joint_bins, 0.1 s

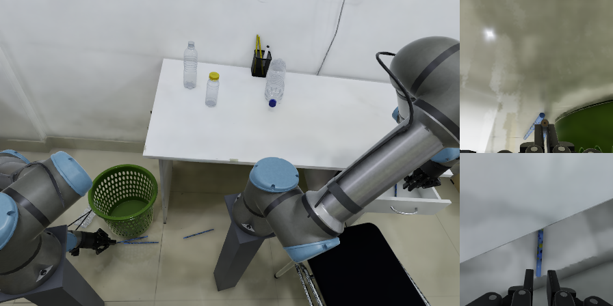R joints -169 -125 -97 -49 90 -38, -7 -944 699, 0 1 -100, -65 -76 -1, 16. L joints -46 -215 -74 -23 56 -33, 307 210 41, 0 -76 -65, 100 0 0, 6. Camera -332 0 1478, 58 -29 -76, -28 -95 15

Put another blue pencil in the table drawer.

128 128 128 128 128 128 46 126 138 119 118 137 126 0
